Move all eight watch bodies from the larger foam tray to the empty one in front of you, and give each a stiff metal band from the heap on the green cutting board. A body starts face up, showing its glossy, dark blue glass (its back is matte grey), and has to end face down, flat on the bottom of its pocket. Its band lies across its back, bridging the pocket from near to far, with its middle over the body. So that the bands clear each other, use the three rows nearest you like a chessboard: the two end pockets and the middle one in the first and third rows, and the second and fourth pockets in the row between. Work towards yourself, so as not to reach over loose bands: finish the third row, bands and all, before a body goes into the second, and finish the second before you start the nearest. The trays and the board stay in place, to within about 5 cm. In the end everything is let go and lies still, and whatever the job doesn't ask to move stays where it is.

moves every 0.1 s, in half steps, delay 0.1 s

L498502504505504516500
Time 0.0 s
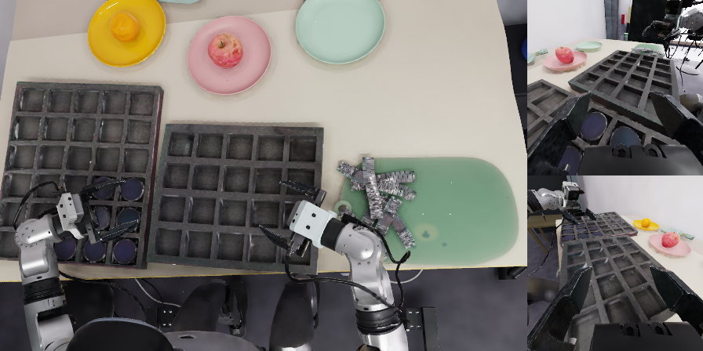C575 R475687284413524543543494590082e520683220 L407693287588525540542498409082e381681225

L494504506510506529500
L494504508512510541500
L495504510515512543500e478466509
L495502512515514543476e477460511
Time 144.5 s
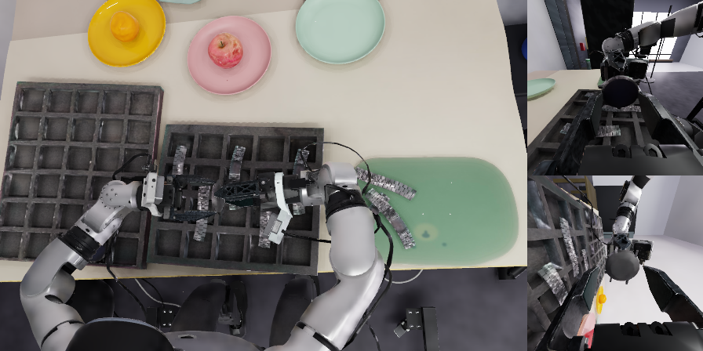C575 R453682286401503489497400501064e509659259 L453682286600502499499498400047e385669248

R494496500
R498498500498500504472
R498498500498500504472
R500498500500500502483
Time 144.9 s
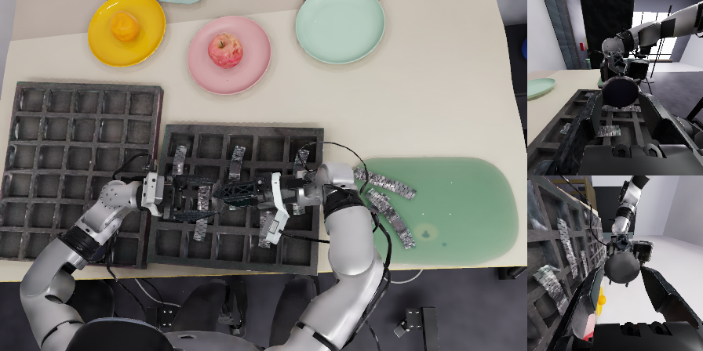C575 R452682286401501488499400501048e508659260 L453682286600502499499498400047e385669248

R500498500500500500490
R500498500500500500490
R502500500500502500490
R502500500 L500500500500500500514
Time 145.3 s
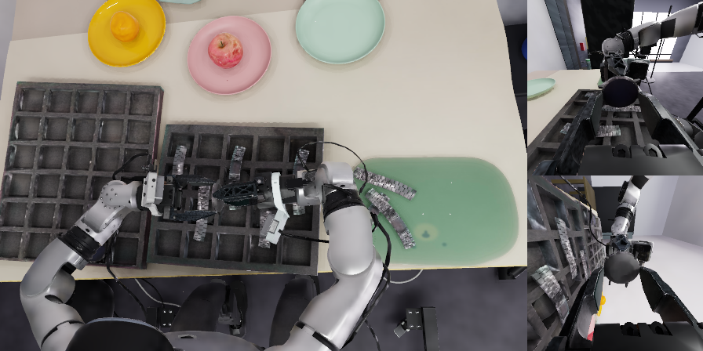C575 R452682286401501489498400501048e508659260 L453682286600502499499498400047e385669248

L500500498500500500511
L498500500500500500507
hold
hold
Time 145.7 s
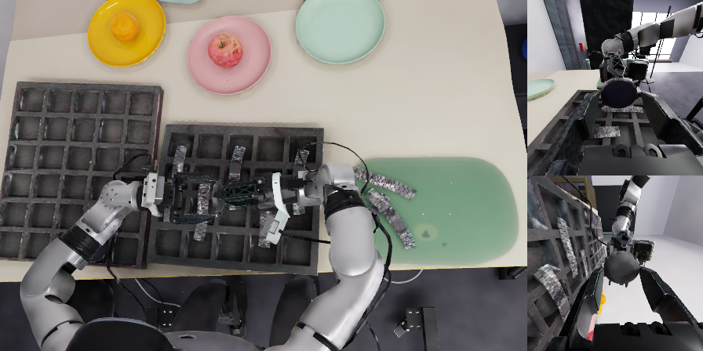C575 R452682286401502489498400501048e509659259 L453682286600502499499498400058e385668248

hold
R508500500506500492490 L484502501498498506500
R518502499511500483490 L470504500495498512500
R522504495516500473490 L462506496487500525500
R518502491520500469490 L467506490482500533500
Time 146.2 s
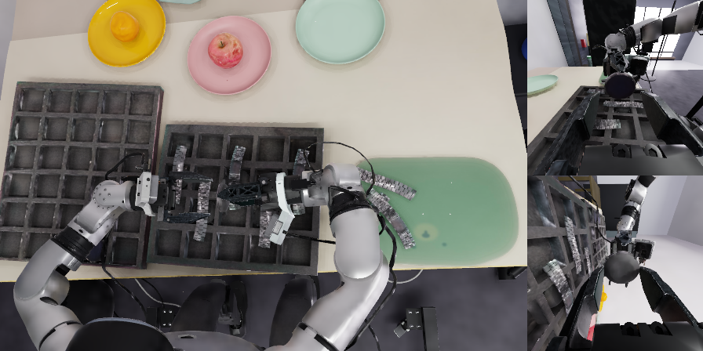C575 R455683286401511491489401497048e512657258 L448682286600509501501496400058e382665246

R515502487524498467490 L461510484478498539500
R513504485524496467490 L457518478476498539500
R519508483524496467490 L445520479476496541500
R523508481522496467490 L439522477478494541500
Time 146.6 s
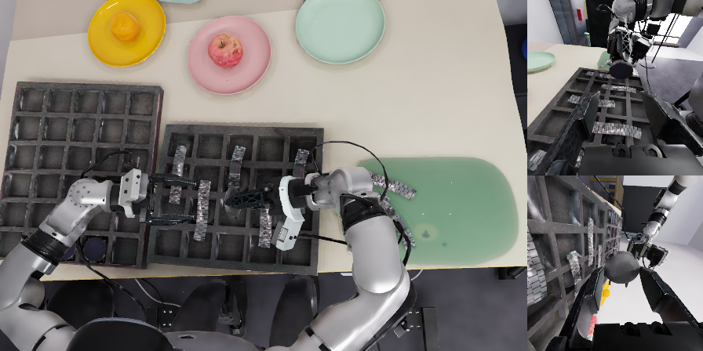C575 R460684283406533492469406484048e518651254 L440683284595532500505486401058e378656243

R527510476522494465490 L428524474478492541500
R527510476522494465490 L424526472478492541500
R529514476522492465490 L420526471480492541500
R529514476522492467490 L418526471480490541500
